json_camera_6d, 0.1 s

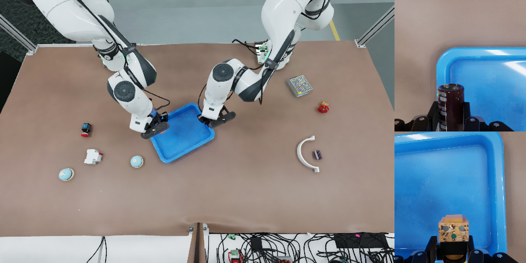R -191 -27 872, 12 29 95, -89 46 -3, 38. L 56 -56 875, -9 39 92, -88 40 -26, 30. Camera 938, -2 -34 -94
{"right": {"position": [-0.191, -0.027, 0.872], "rotation": [0.444, 0.840, -0.311, -0.888, 0.459, -0.028], "gripper": 0.038}, "left": {"position": [0.056, -0.056, 0.875], "rotation": [0.469, 0.827, -0.309, -0.879, 0.403, -0.256], "gripper": 0.030}}

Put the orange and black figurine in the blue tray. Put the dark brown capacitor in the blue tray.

{"right": {"position": [-0.167, 0.005, 0.884], "rotation": [0.485, 0.822, -0.299, -0.864, 0.504, -0.018], "gripper": 0.000}, "left": {"position": [-0.007, -0.057, 0.897], "rotation": [0.484, 0.820, -0.306, -0.869, 0.409, -0.280], "gripper": 0.000}}
